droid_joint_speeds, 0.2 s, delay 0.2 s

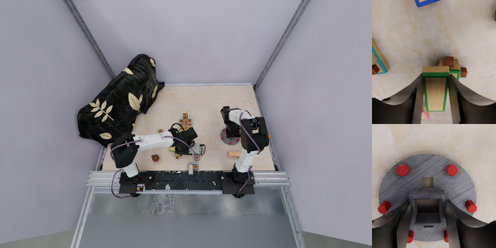R joints 8 105 62 -57 29 111, 284 -317 24, -9 -49 -86, -98 18 0, 44. L joints -62 99 65 -45 3 38, 163 29 60, 3 -22 -98, -98 16 -7, 31. Camera -150 -21 979, 48 2 -88, 1 -100 -2

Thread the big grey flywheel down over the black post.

[0.00, 0.00, 0.00, 0.00, 0.00, 0.00, 1.00, -0.01, -0.10, 0.04, -0.13, -0.01, 0.00, 1.00]
